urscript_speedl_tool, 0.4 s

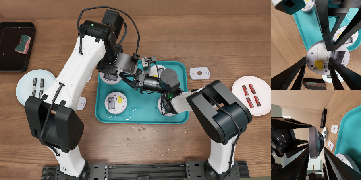R -55 666 289, -97 3 26, 6 99 10, 37. L -91 643 321, 3 99 13, -25 13 -96, 53. Camera 809, -1 94 33, 100 1 0

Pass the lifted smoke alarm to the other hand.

speedl(in_tool([-0.004, -0.001, 0.002, 0.01, -0.02, 0.01]), a=5) # right
rq_move(255) # right
speedl(in_tool([0.001, 0.003, 0.004, -0.01, 0.01, 0.00]), a=5) # left
rq_move(221) # left
